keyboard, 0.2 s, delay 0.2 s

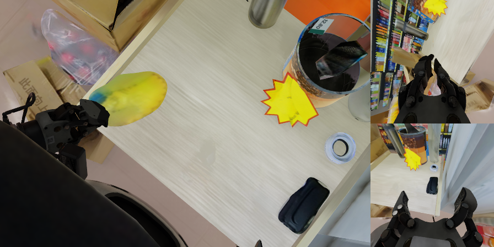R 185 880 -95, 49 26 83, 86 -2 -51, 121. L -148 889 153, 86 35 37, -5 78 -62, 0. Camera 1023, 0 99 15, 100 0 0

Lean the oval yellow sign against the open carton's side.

L> d3 w8 k5 q3 l6 x1
